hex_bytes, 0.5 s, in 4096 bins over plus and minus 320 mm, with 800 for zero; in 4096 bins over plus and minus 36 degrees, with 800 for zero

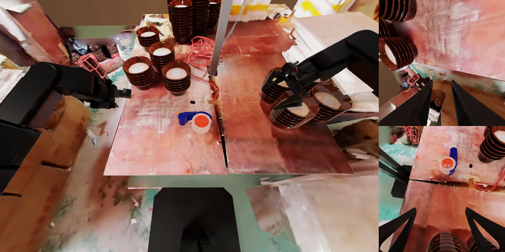R 311 370 340, -60 79 -9, -14 0 99, 99. L -302 403 350, 1 91 41, 0 41 -91, 38. Base. Camera 599, 0 87 50, 100 0 0

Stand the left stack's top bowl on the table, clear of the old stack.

8008008008008008000198008008008008008009EF8A07FA800
